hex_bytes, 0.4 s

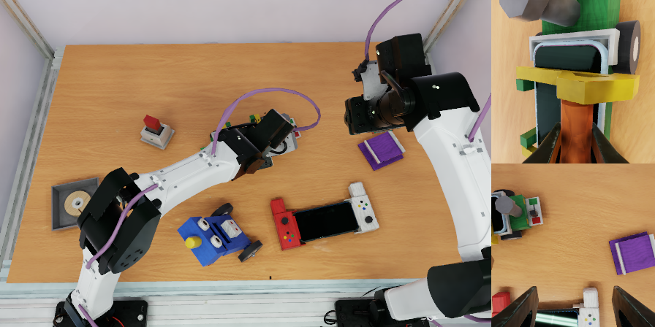R 238 621 374, -7 91 41, 99 0 17, 52. L 28 781 398, 7 81 58, 27 55 -79, 19. Camera 863, 1 92 40, 100 -1 0

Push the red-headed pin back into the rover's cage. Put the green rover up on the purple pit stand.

8008008008008008007117FA7FC7F78077F780E8A4
